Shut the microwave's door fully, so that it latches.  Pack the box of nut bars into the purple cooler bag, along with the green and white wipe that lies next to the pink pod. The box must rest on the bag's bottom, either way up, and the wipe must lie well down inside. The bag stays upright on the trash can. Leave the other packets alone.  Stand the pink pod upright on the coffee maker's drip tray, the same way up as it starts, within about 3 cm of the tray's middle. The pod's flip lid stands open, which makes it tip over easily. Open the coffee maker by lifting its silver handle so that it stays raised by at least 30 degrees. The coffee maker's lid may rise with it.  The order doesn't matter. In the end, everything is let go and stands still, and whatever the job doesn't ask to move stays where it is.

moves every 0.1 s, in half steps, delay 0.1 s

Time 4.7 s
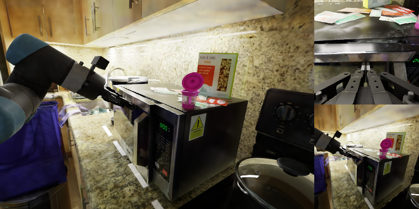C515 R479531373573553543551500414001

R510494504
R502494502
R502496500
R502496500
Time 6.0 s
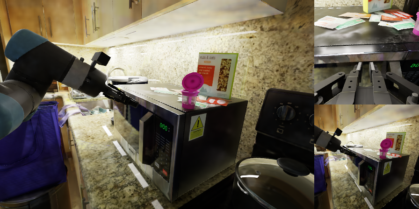C515 R479527372574551544551500414021

R563444453500558494540
R579454460502564494536
R587462464502564494524
R583466466502564494512
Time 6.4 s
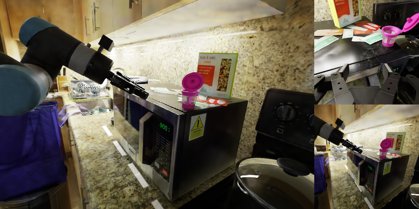C515 R491517364586548516519499402069

R571470469500552496500
R560476475500546496500
R538486483500530498500
R526492491500522498500
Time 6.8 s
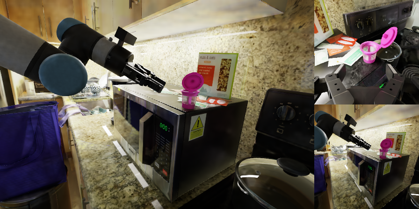C515 R504511358588545485483500401075

R510498496500508500500
R506500498
hold
hold
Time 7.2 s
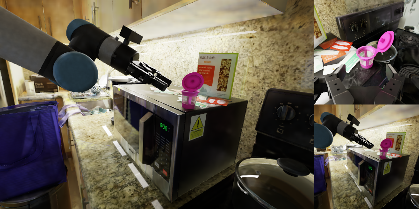C515 R506510358587545482480500402075

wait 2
R512510496
R526516495
R546526489
R556530487
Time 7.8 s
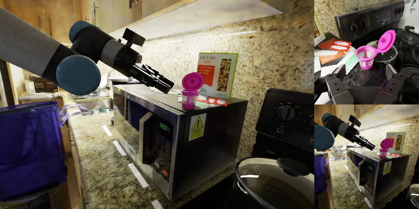C515 R509512357587545482480500402075

R560532485
R558530487
R544524491
R532518495
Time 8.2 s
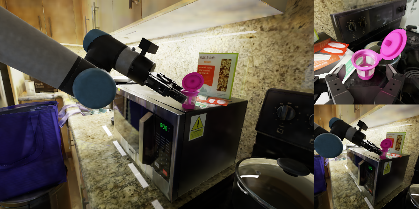C515 R519517354587545482480500402075

R516508498
R508504498
hold
hold
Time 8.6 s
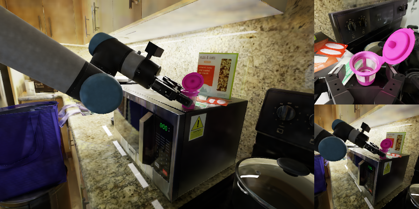C515 R522519354587545482480500402075

R502500500500500500460
R502500500500500500460
R500500500500500500460
R500502500500500500460
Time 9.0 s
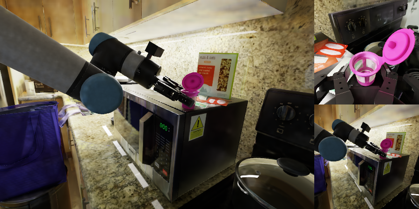C515 R522519354587545482480500402051

R500500500500500500460
R500500500500500500463
R500500500500500500463
R500500500500500500463
